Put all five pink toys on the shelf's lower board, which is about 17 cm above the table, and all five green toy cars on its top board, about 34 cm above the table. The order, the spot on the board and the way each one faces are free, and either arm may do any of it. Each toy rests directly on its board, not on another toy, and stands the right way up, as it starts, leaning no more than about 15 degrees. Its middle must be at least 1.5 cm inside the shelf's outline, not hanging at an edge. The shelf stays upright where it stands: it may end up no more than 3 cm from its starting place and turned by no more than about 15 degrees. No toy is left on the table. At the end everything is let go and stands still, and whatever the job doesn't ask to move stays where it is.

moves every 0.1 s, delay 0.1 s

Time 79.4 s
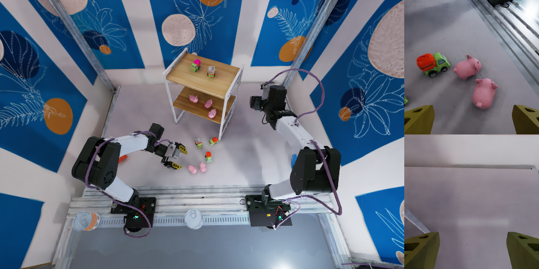C561 R569662394500552585600499501057 L476693322585547477470507405065

L502494489491500499500
L501495490491500499500
L500496491493500500500
L500497492494500500500
L500498494496500500500
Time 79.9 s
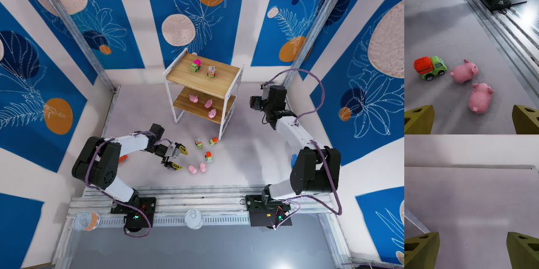C561 R569662394500552585600499501057 L476692320586544474471501404065

L499499496
hold
hold
hold
hold
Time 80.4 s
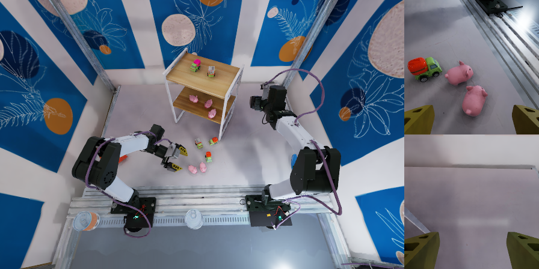C561 R569662394500552585600499501057 L476692319586544473471499404065

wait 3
L509510503503502500500
L517520505506505500500
L524532503506507500495
L526541501505508501495
L523539500504506501500
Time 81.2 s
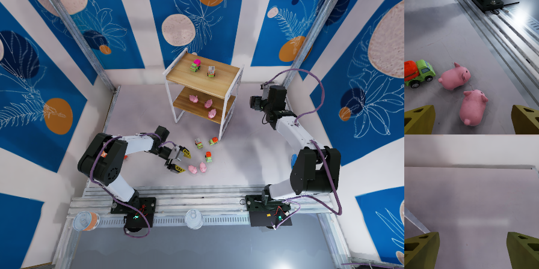C561 R569662394500552585600499501057 L482699316584544467463499407061

L520534500503505500500
L515527501503504500500
L513522501503503500500
L508514502503502500494
L505508504502501500494
